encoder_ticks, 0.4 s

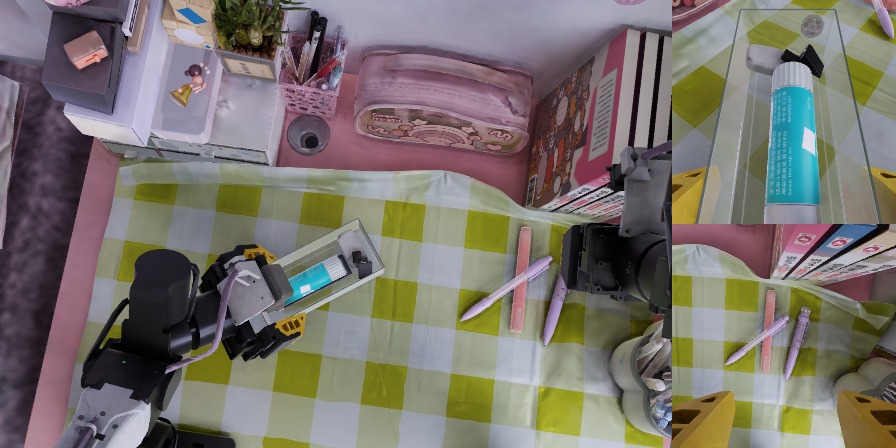R joints -2 79 87 -81 -2 -7, 277 -232 238, 30 3 -95, 9 -100 0, 52. L joints -6 57 9 5 41 29, 218 99 54, 48 -70 -53, -81 -58 4, 71. Camera 106 16 955, 22 3 -97, 14 -99 0
2026,2948,3038,1131,2025,1971,52,1976,2702,2148,2104,2510,2378,71

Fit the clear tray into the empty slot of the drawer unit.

2026,2948,3038,1131,2025,1971,53,2242,2685,2186,1931,2688,2586,60
